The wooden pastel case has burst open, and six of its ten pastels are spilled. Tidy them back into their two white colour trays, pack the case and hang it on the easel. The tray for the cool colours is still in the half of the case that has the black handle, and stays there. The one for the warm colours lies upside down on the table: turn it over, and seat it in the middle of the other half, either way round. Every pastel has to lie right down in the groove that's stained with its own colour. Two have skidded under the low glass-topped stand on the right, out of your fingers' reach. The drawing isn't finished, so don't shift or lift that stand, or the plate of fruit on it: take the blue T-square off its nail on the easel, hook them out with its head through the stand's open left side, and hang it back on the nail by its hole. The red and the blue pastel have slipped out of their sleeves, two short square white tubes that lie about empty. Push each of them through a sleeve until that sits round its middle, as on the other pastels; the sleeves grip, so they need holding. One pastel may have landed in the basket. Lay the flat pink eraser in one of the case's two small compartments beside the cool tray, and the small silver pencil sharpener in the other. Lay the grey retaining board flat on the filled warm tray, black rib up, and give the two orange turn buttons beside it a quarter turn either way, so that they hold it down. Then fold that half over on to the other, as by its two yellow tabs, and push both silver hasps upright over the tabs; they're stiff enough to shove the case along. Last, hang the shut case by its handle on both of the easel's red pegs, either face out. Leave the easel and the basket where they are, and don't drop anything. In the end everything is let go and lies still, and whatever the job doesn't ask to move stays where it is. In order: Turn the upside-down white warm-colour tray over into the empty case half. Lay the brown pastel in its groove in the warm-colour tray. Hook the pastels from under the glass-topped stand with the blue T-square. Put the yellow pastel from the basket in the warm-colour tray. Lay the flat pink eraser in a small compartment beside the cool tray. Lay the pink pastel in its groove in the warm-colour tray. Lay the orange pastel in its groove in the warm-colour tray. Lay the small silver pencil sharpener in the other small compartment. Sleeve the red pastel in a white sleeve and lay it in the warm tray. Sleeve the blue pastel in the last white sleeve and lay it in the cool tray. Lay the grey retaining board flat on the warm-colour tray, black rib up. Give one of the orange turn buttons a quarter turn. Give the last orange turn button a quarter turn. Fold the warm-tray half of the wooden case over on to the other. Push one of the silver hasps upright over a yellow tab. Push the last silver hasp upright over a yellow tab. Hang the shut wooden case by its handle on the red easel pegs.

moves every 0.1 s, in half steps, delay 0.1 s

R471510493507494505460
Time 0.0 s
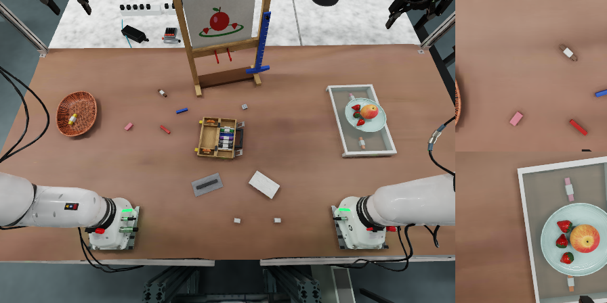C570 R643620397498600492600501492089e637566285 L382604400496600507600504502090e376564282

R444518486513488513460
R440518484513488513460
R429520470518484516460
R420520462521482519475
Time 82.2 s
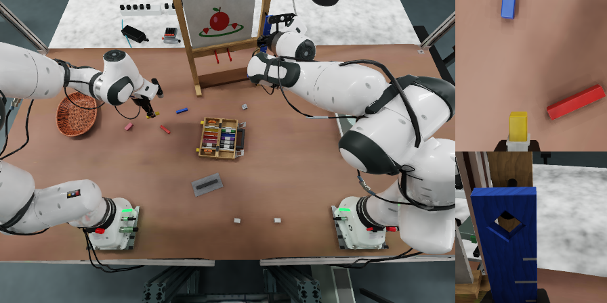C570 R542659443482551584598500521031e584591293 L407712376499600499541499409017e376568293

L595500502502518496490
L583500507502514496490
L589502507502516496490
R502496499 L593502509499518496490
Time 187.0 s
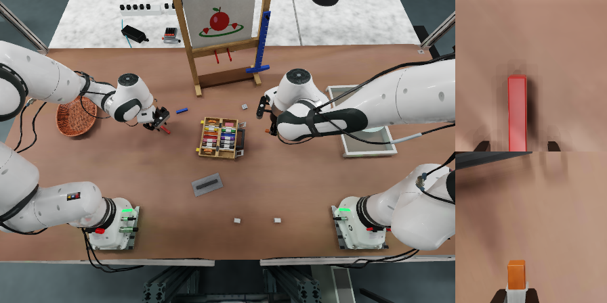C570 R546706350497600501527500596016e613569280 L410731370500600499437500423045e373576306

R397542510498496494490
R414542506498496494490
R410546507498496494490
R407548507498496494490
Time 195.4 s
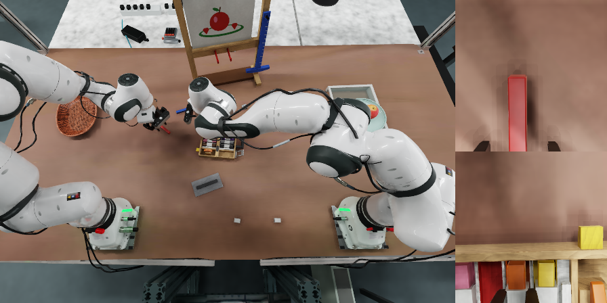C570 R475726359500600500511500599016e571616299 L410731370500600499437500423045e373576306

R502496499
R503498497
R503498497
R504498499
R504498499
R503498497
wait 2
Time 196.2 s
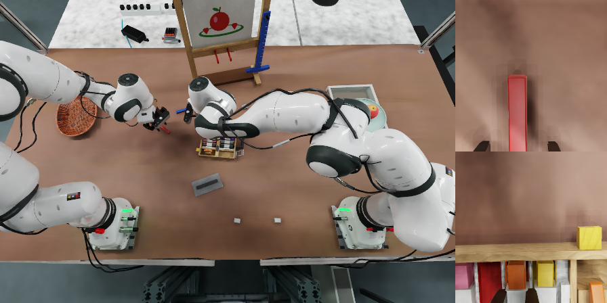C570 R476725359500600500511500599016e571616299 L410731370500600499437500423045e373576306

hold
R502498499499500498514
hold
hold
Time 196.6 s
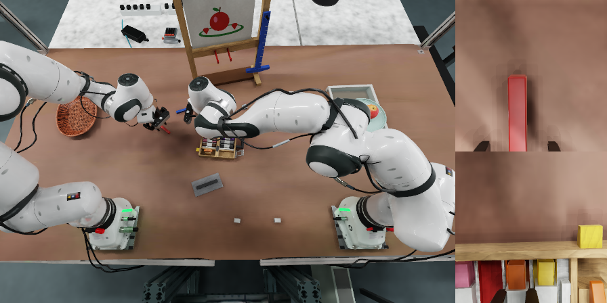C570 R476725359501600500511500599023e571616299 L410731370500600499437500423045e373576306

R498500501498500501496
R500502500500500500489
R500502500500500500490
hold
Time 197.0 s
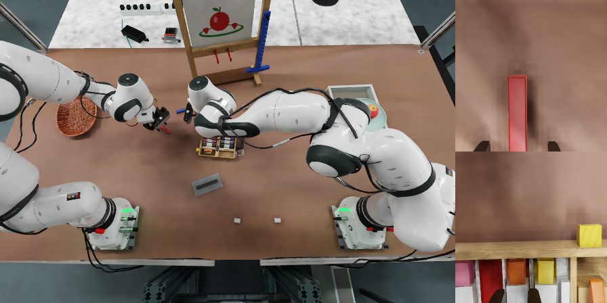C570 R476725359501600500511500599019e571616299 L410731370500600499437500423045e373576306

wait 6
R500496500
R500488500
R500472500
R500458500
R512434508500502500536
R527414514500504500536
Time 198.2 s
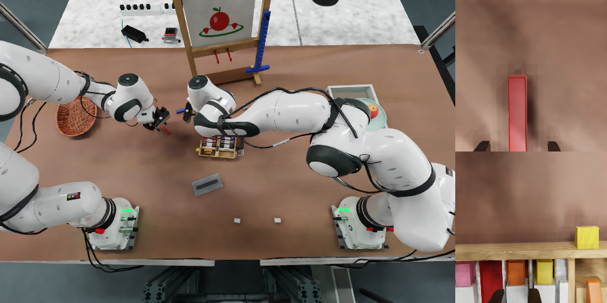C570 R475722359500600500511500599020e572615299 L410731370500600499437500423045e373576306

R552426532500510500535
R575444544499516498522
R595470549499520498509
R582486533499516498500
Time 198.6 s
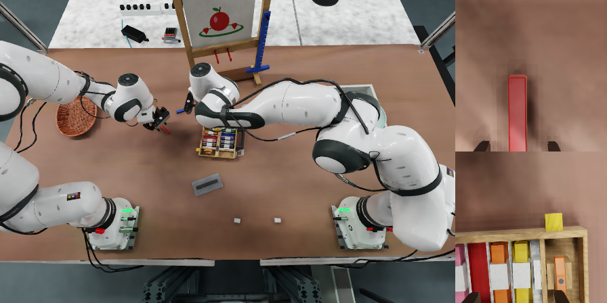C570 R481714367500600500516500599056e575611301 L410731370500600499437500423045e373576306

R579492530499518498500
R578490532500518500500
R583490538501520502500
R568488529500518503500
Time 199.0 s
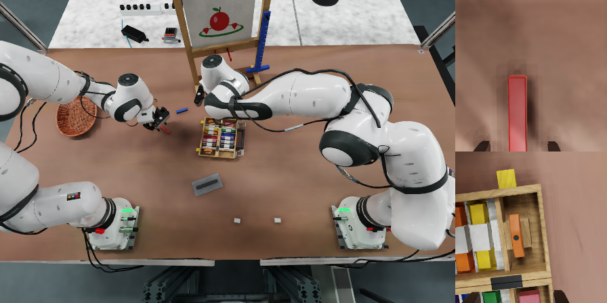C570 R492714374502600500522500598056e579607303 L410731370500600499437500423045e373576306

R571486530500520503500
R574486533498522504500
R580486538499524506500
R563486526499522506500
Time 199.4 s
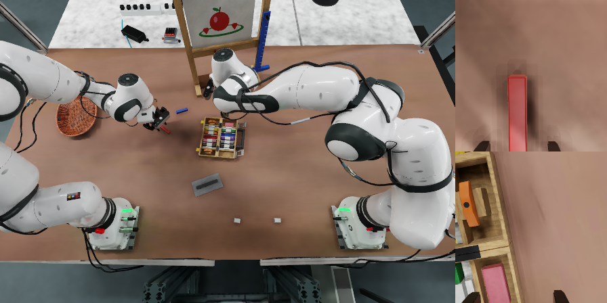C570 R503714382502600500529500596056e583604306 L410731370500600499437500423045e373576306

R567486528499522506500
R568486529498524504500
R568488529498524504500
R573488535499524506500
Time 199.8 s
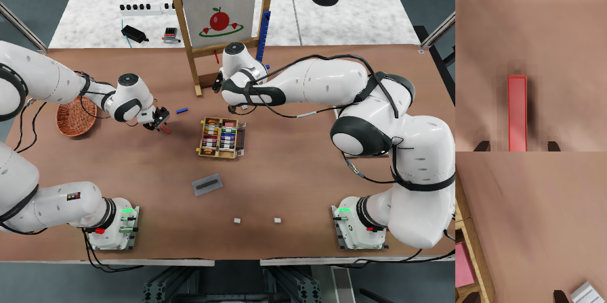C570 R512714389502600499536500593056e586602308 L410731370500600499437500423045e373576306

R573488535501524504500
R560486526501520504500
R552488519499520506500
R544492513499520506500
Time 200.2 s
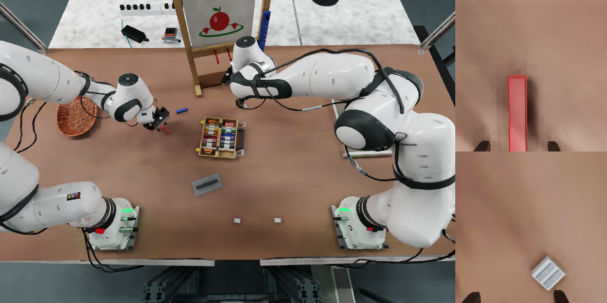C570 R520714394503600500542499591056e589601309 L410731370500600499437500423045e373576306

R540494511499518506500
R531494506501516504500
R524498501501514504500
R516500497499512506500
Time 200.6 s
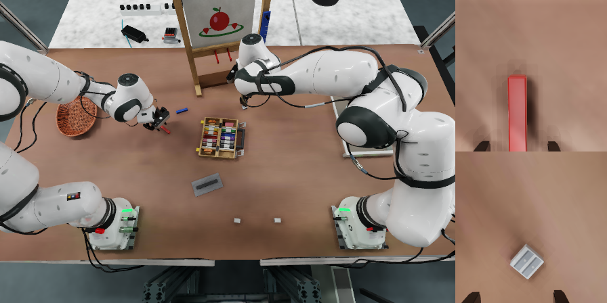C570 R524715397503600499546499589056e590601311 L410731370500600499437500423045e373576306

R515504496499510506500
R513508497499510506500
R512506498501510504500
R509508498501508504500
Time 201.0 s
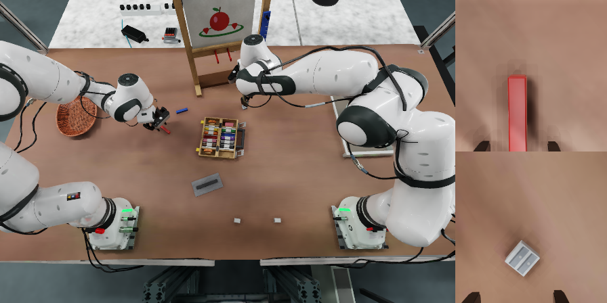C570 R526717397503600499547500589056e590601311 L410731370500600499437500423045e373576306

R506512498501508504500
R504510499502508506500
R504508499502508506500
R503504500501508504500
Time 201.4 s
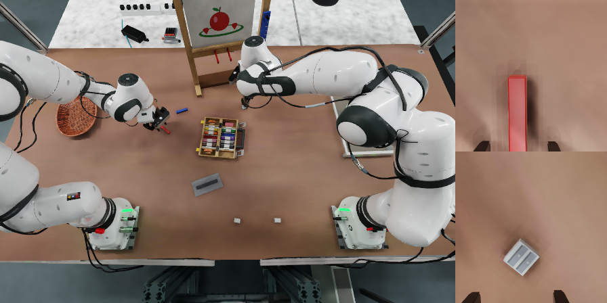C570 R526718397502600499547500588056e590601311 L410731370500600499437500423045e373576306

R503502500501508504500
R503500500501508504500
R503500500501508504500
R504500499501506504500
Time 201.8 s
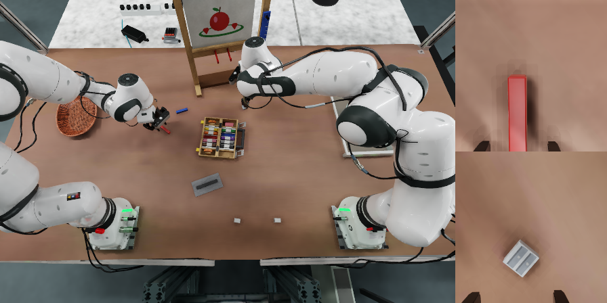C570 R526718397501600499548500588056e590601311 L410731370500600499437500423045e373576306

R503498497
R502496496
R501492494
R501492494
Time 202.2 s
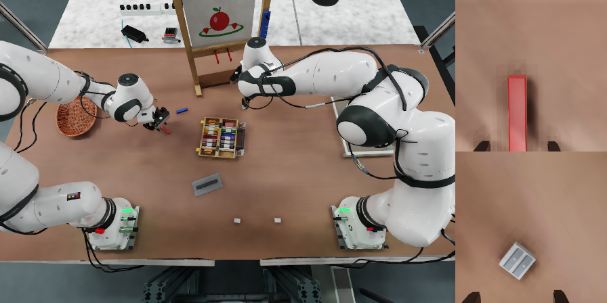C570 R526719398500600500549500587056e590601311 L410731370500600499437500423045e373576306

R501492494
R497498497500516500500
R496504501500532500500
R491512505500542500500
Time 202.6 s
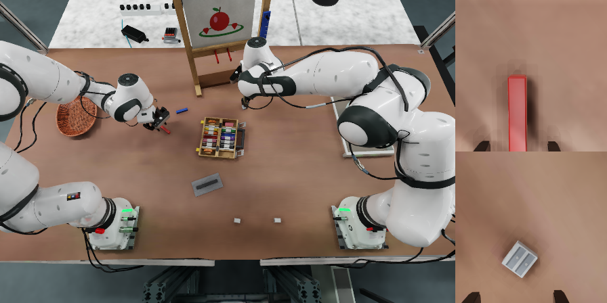C570 R526718397500600500555501583056e590600310 L410731370500600499437500423045e373576306

R489516509500548500500
R486520511500548500500
R486526514500550500500
R483532517500550500500
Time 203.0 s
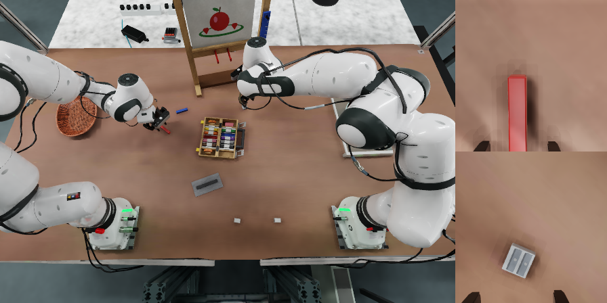C570 R525718397499600499575501566056e589600309 L410731370500600499437500423045e373576306

R481534521500550500500
R479534522500550500500
R478534523500550500500
R476538525502536499500
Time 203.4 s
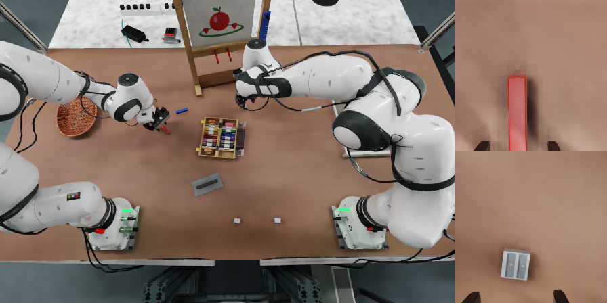C570 R524721397499600499591502541056e587602309 L410731370500600499437500423045e373576306

R476542525502522499500
R479538522502512499500
R482538522
R484538521
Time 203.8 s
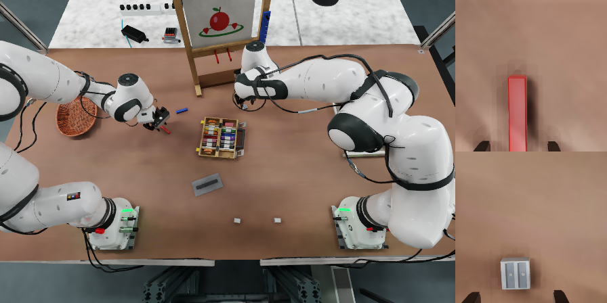C570 R523724397499600499594501533056e586604310 L410731370500600499437500423045e373576306

R485538520
R485536520
R484536518
R484536518
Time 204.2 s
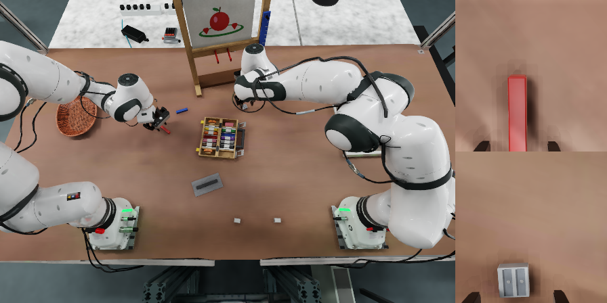C570 R523727398499600499594501533056e585606310 L410731370500600499437500423045e373576306

R486530517
R486526517
R486520517
R484518516
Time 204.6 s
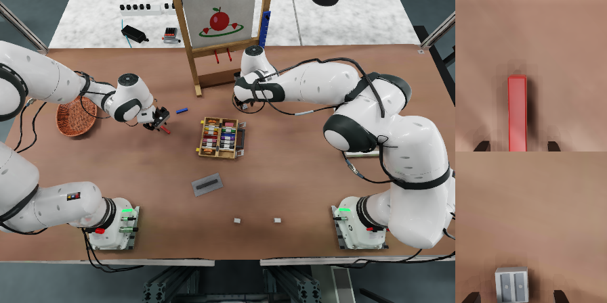C570 R523728398499600499594501533056e585607311 L410731370500600499437500423045e373576306

R484518516
R484518516
R486516514
R487510513
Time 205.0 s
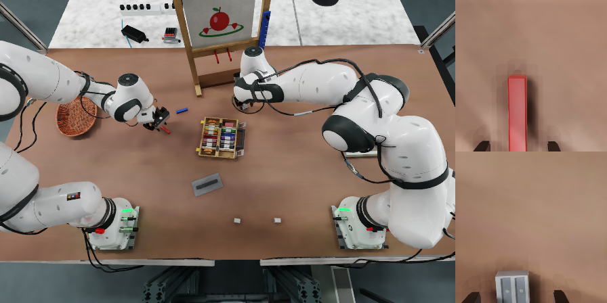C570 R523730398499600499594501533056e584609311 L410731370500600499437500423045e373576306

R490502510
R495494507
R500490503
R504490499
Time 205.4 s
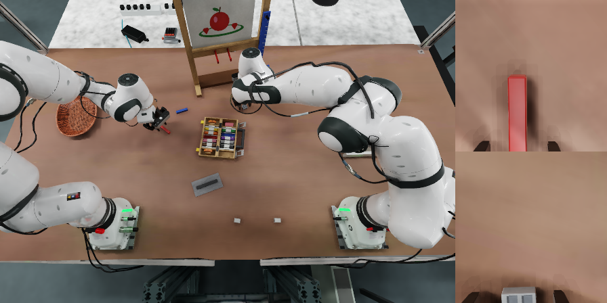C570 R521731400499600500594501533056e584611312 L410731370500600499437500423045e373576306

R506494498
R506496495
R503498495
R502498493
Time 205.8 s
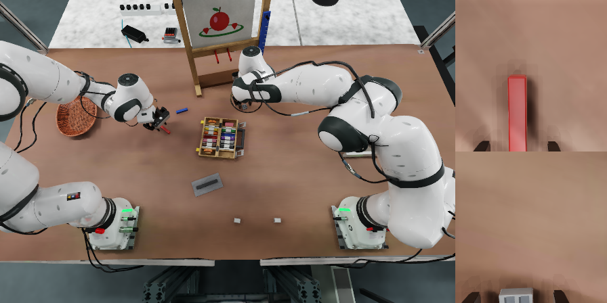C570 R521731400499600500594501533056e584611312 L410731370500600499437500423045e373576306

R501498494
R501498494
R501498494
R501498494
R501498494
R501498494
R502498496
R502498496
R503498497
R503498497
hold
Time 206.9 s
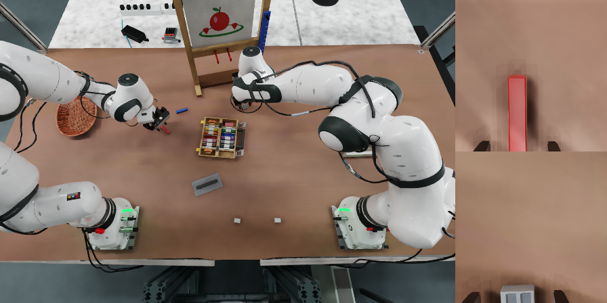C570 R521730400499600499594501533056e584611312 L410731370500600499437500423045e373576306

hold
R500500500501498502460
R500500503501498502460
R500500503501498502460
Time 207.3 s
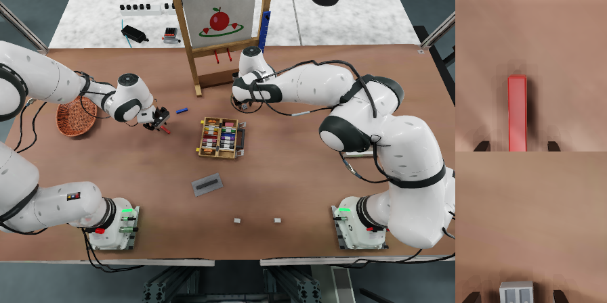C570 R522730399499600499594501533039e584610312 L410731370500600499437500423045e373576306

R498500504501498502461
R498502504501498502476
R498502504501500502476
R500502503500500500476
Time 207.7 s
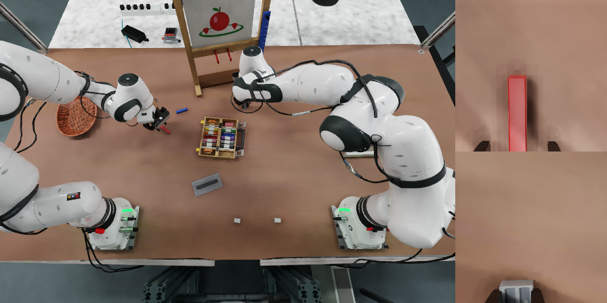C570 R522730400499600499594501534024e584610312 L410731370500600499437500423045e373576306

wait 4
R500486500
R500472500
R498436494
R496402485
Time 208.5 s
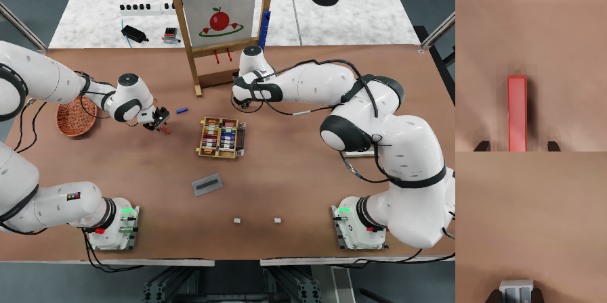C570 R521728400498600500594502534024e585608311 L410731370500600499437500423045e373576306

R490402459499506498490
R485414432499512496490
R481436412501518494490
R490464422499516493490
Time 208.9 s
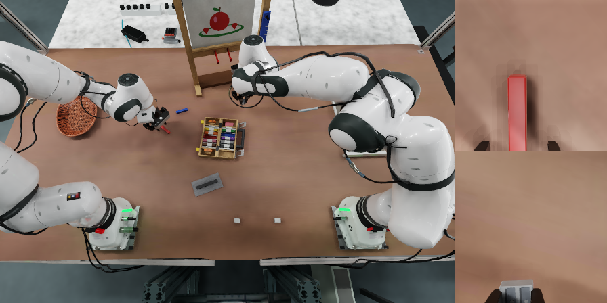C570 R517715395496600499595505531024e586601307 L410731370500600499437500423045e373576306

R492482421501516492490
R493494425504518492490
R488498422505520493490
R492496437505516493490
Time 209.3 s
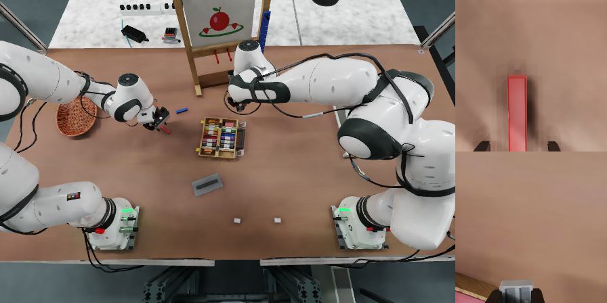C570 R513713382496600497597504524024e586595301 L410731370500600499437500423045e373576306

R489494434505518493490
R488490432508520494490
R486490426508522494490
R489490439508518494490
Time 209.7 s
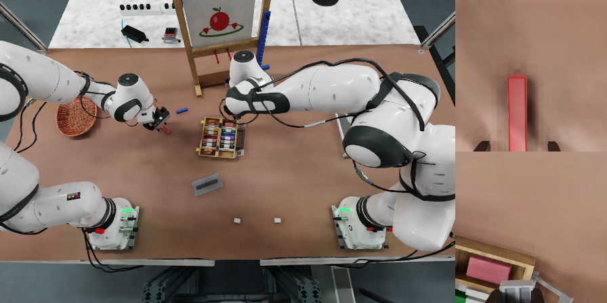C570 R508713368497600497599504515024e585592295 L410731370500600499437500423045e373576306

R489490436506518495490
R489490436506518495490
R487490431506520495490
R490490444508518494490
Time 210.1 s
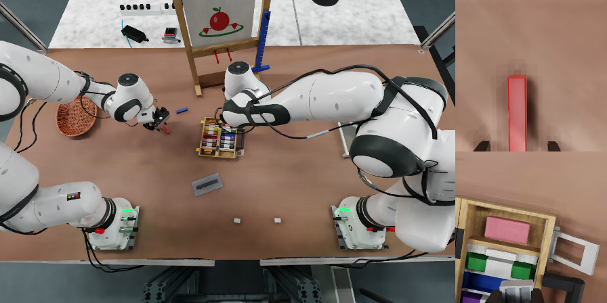C570 R504713356497600496600503508024e585589290 L410731370500600499437500423045e373576306

R486490442508518494490
R483490439509518495490
R483490436507520496490
R481490430507520496490
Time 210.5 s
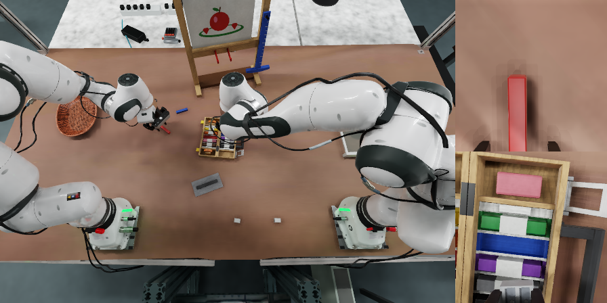C570 R500713346498600496600503501024e584587286 L410731370500600499437500423045e373576306

R481490430507520496490
R485488445507518496490
R488498458507516496490
R493504469507516496490
